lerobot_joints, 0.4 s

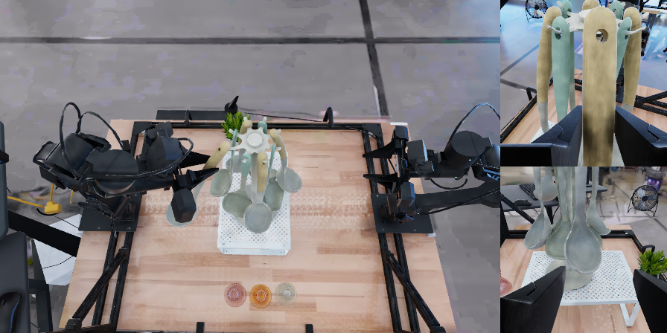R joints 1 28 59 -46 6 1, 20 -263 382, 10 96 -25, 99 -11 1, 49. L joints -26 89 129 -68 -41 -21, -40 91 509, 33 -87 -37, -93 -36 1, 21. Camera -283 4 1034, 42 2 -91, 1 -100 -1
{"right_j1.pos": 0.9, "right_j2.pos": 27.8, "right_j3.pos": 59.4, "right_j4.pos": -46.3, "right_j5.pos": 5.6, "right_j6.pos": 0.8, "right_grip.pos": 61, "left_j1.pos": -26.3, "left_j2.pos": 89.0, "left_j3.pos": 128.6, "left_j4.pos": -67.7, "left_j5.pos": -41.1, "left_j6.pos": -21.1, "left_grip.pos": 26}

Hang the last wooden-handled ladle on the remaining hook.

{"right_j1.pos": 0.9, "right_j2.pos": 27.8, "right_j3.pos": 59.4, "right_j4.pos": -46.3, "right_j5.pos": 5.6, "right_j6.pos": 0.8, "right_grip.pos": 62, "left_j1.pos": -23.6, "left_j2.pos": 88.8, "left_j3.pos": 125.2, "left_j4.pos": -63.8, "left_j5.pos": -38.2, "left_j6.pos": -19.5, "left_grip.pos": 5}
